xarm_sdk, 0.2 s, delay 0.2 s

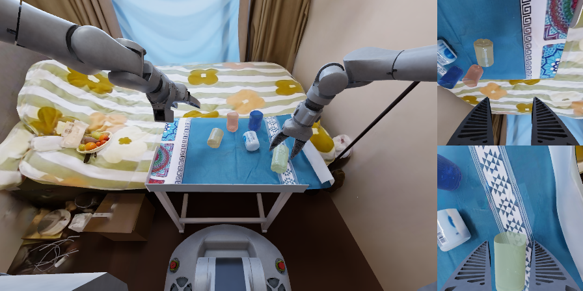R 513 -232 37, -3 18 -98, -31 -94 -16, 85. L 622 159 201, 62 -19 -76, 16 98 -11, 86. Base. Head 0 51. Camera 47 25 631, 65 1 -76, 1 -100 -1
right.set_servo_cartesian([513.2, -232.1, 37.1, -170.8, 4.7, -17.8])
right.set_gripper_position(600)
left.set_servo_cartesian([622.1, 158.5, 201.0, -171.8, 39.8, 175.8])
left.set_gripper_position(609)
base.move(0.0, 0.0, 0.0)
head.move(0.0, 50.6)

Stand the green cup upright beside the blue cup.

right.set_servo_cartesian([510.9, -230.4, 36.5, -170.8, 5.0, -17.8])
right.set_gripper_position(507)
left.set_servo_cartesian([622.1, 158.5, 201.1, -171.7, 39.9, 175.9])
left.set_gripper_position(620)
base.move(-0.1, 0.0, 0.0)
head.move(0.0, 50.5)
